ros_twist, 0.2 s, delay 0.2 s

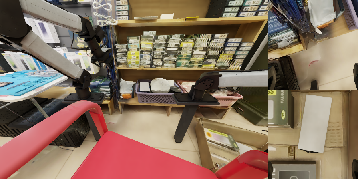R -175 -681 175, 43 -10 -90, -35 -94 -6, 97. L 209 227 510, 46 -16 -87, -33 -94 0, 98. Camera -393 12 669, 87 3 -50, 3 -100 -1

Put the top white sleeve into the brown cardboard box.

right_twist: {linear: {x: 0.004, y: 0.001, z: -0.003}, angular: {x: 0.00, y: 0.00, z: 0.00}}
right_gripper: {position: 0.098}
left_twist: {linear: {x: 0.000, y: 0.000, z: 0.000}, angular: {x: 0.00, y: 0.00, z: 0.00}}
left_gripper: {position: 0.098}
